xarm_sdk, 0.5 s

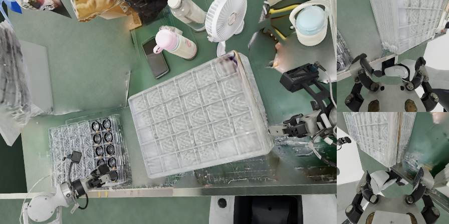R 419 -147 249, -3 67 -74, 36 -68 -64, 120. L 229 428 219, 38 -56 -74, 12 -76 64, 119. Camera 447 -201 945, -1 49 -87, 0 -87 -49
right.set_servo_cartesian([418.8, -147.2, 248.6, -139.3, -12.8, 16.8])
right.set_gripper_position(846)
left.set_servo_cartesian([228.6, 427.8, 218.6, 139.3, -12.9, 19.7])
left.set_gripper_position(843)

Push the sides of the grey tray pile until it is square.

finish()
